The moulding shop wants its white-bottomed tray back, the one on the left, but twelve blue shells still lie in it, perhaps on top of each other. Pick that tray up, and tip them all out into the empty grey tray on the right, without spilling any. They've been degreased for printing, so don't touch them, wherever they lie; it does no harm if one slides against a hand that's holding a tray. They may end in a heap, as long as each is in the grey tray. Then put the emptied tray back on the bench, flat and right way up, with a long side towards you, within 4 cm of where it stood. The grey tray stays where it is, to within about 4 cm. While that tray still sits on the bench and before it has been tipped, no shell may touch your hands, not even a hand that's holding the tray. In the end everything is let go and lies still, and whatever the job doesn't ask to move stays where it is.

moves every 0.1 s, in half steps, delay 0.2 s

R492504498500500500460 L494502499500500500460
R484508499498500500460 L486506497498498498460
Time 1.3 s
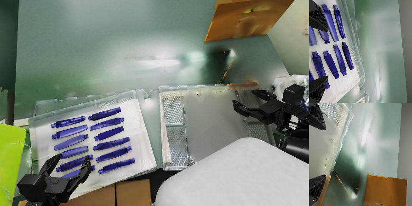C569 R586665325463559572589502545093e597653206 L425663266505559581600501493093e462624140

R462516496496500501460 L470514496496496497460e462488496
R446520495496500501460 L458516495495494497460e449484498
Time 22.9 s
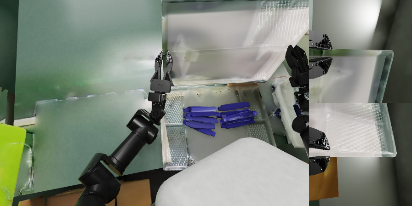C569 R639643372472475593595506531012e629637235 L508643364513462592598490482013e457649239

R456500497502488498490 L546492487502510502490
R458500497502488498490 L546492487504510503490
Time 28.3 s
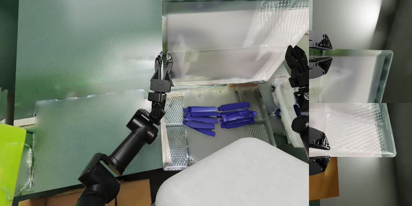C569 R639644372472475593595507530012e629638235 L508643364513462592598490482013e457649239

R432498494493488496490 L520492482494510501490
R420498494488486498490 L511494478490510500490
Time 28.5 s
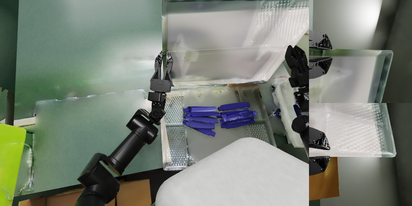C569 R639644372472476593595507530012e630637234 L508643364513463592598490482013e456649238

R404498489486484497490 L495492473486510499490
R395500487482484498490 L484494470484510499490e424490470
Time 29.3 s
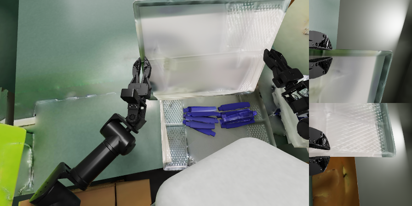C569 R614649370469506595594514530012e640627223 L483647357508491599598484490013e427643225

R361508463477484501490 L451516451475508493490
R359514459475484503490 L449518451475506495490
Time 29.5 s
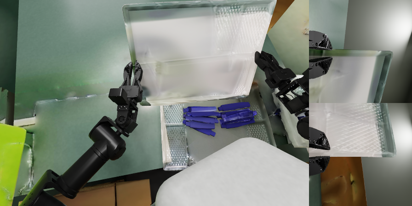C569 R607650369468513594594516530012e641625222 L477648354507498600598482493013e422641220

R358516455475482501490 L449522449476506495490
R358514455477482501490e490516527 L447524448477506493490e452448447
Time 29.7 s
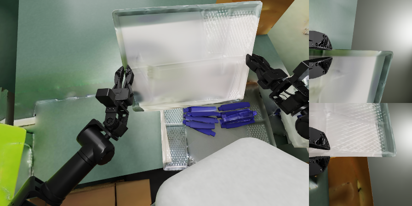C569 R595653366467524591594518529012e643623224 L465651349506510599598479496013e413634215

R357520450477484503490e480528529 L448528444475506493490e456444446
R357518450478484506490 L448526444477506493490
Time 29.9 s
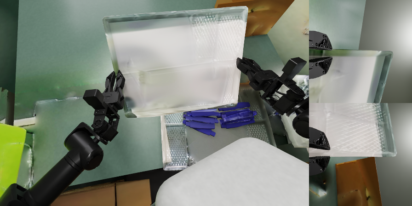C569 R586656363466534588594519529012e643622227 L456655344504519598598478500013e407628210

R358518446478484506490 L449528442479506492490
R359520442478484506490 L449534441479506492490
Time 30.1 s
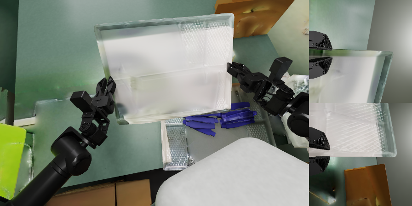C569 R576660359466542584594520529012e641625230 L447658339503528596597477504013e402622204

R359522439478484506490 L449536439479506492490
R360524437478484508490e446552536 L450536437479504492490
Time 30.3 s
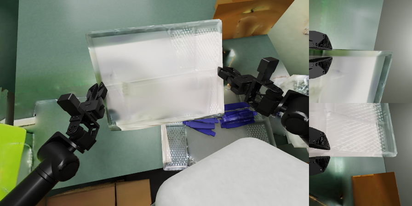C569 R567664356465549580594521528012e639627234 L438662334502535594597476507013e398613201

R358526434480484508490e436558532 L448538434479504492490
R359524432480486508490 L448540434479504492490
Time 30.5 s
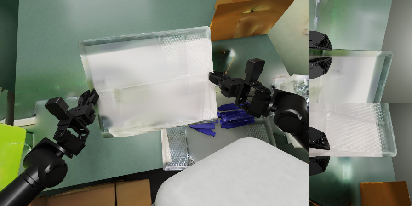C569 R560667352465554577594522528012e637629237 L431665329502541591596475509013e395605198

R358526428480484508490 L447544432481506492490
R358528428480484508490 L447548430481504492490
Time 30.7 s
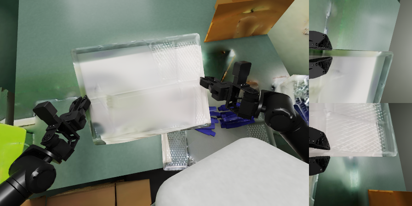C569 R551671348465560572594523527012e631635240 L422669323501547588596474513013e392595197

R359532422480484508490 L450550426481504492490
R359530422480484508490 L449548428482504490490e502440519
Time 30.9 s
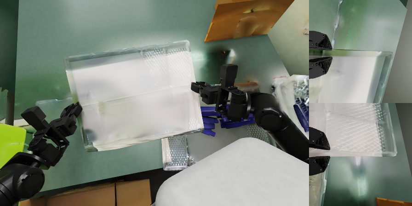C569 R539677342465566566594523527012e623640244 L411674315501554584595474516013e391583198

R362532419480486508490e411546504 L450550426482504490490e504454519
R364532419480486510490e409542496 L451550429484504491490
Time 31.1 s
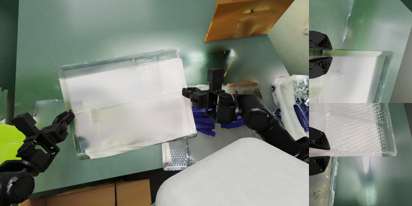C569 R530682337465570562594523526012e616644246 L402679308500560580594474520013e392577199

R364532415482486510490 L453552429486502489490
R366532415482486509490 L455552430486502489490
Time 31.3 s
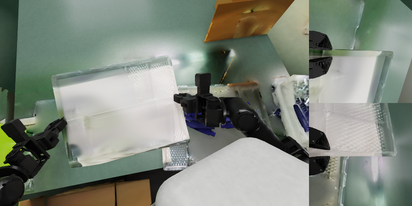C569 R521687331465575557593524526012e608648246 L393684301500565576594474522013e392572201

R369532414482486509490 L457552430486502489490
R372530417484488509490 L460550435488502489490
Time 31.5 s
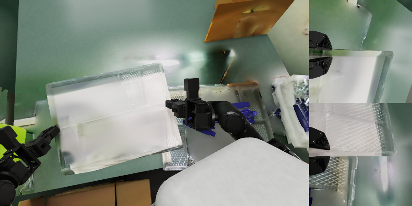C569 R512692325465578552593525526012e601651246 L385689293500569573593474525013e392571201

R384524421486488509490 L471548441490502488490
R393520425488488510490 L480546447492502488490
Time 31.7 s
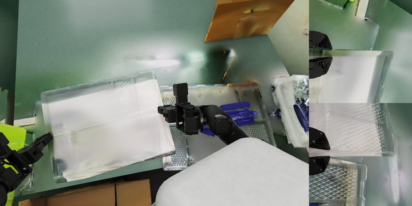C569 R503697319465581547593525526012e594653245 L376694286499572569593475527013e392572201

R407514434490490510490e468502506 L490540459494504489490
R416512440492490509490e477500512 L495538464496504489490
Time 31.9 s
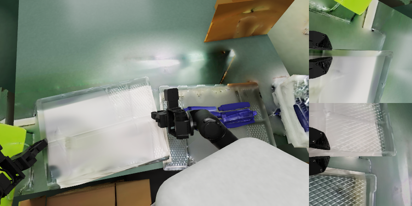C569 R497702314465583544593525526012e589654244 L370698280499575566592475529013e392574200

R432508451494490507490 L502532472498502489490
R445506460494492507490 L501526476498502491490
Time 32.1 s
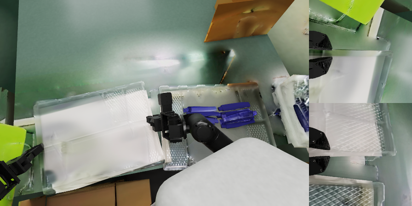C569 R493704311465584542593526525012e587655244 L366701276499577564592475530013e392576200

R456506466496494507490 L500520482499502494490
R463506472496494507490e502496513 L497518483
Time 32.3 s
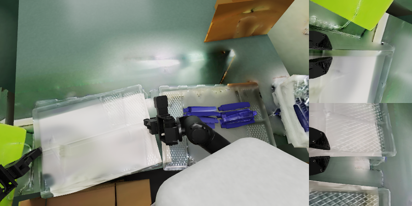C569 R489708307466585540593525526012e585655245 L362705272500578563592475531013e391579199

R468506475497496505490e504494519 L495520483501502496490
R475506483 L495518485
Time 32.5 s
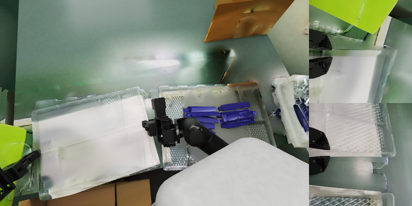C569 R487709305465585539593526527012e585655245 L360707270500578562592475531013e391581198

R477504483 L495514487498500498490
R480504486 L496514489
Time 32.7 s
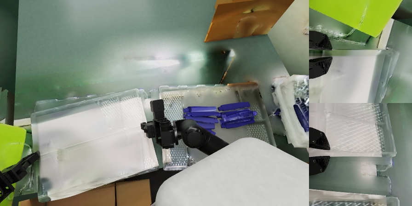C569 R485711304465585538593526527012e585654247 L359709268501578562592475530013e391583197

R482502490500498502490e499496514 L497510493
R484500491e500494518 L499508494
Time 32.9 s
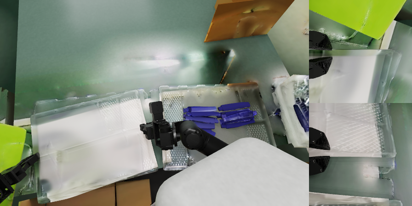C569 R484712303464585538592527528012e585654247 L358710266501579562592475530013e391584197

R489498492 L505504497
R491498492 L506502499
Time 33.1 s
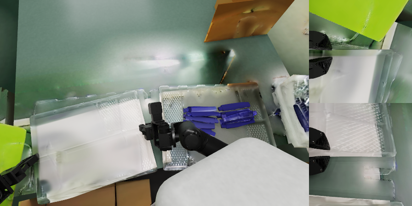C569 R483712302464585538592527527012e585654248 L357711265501579561592475530013e392585197

R491498492 L506500501
R491498492 L506500501
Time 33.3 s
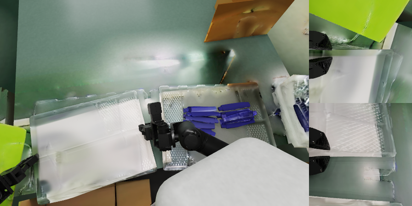C569 R483712302464585538592527528011e585654249 L357711265501579561592475530013e392586196

R491498492 L506500501
R493498494 L508500502
R493498494 L506500501
R493498494 L506500501
R493498494498500502521 L506500501500500498521
R493498494498500502521 L506500501500500498521
R495496497500498502518 L504498501500500498517
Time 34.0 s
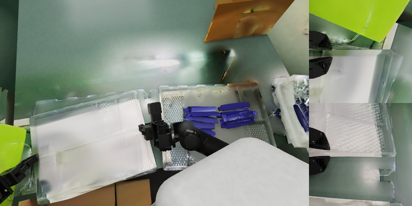C569 R483712302464585538592527528011e585654249 L357711265501579561592475530013e392586196

R499492504502500502508e509494514 L494496499500498500507
R507480507e512492521 L492484500
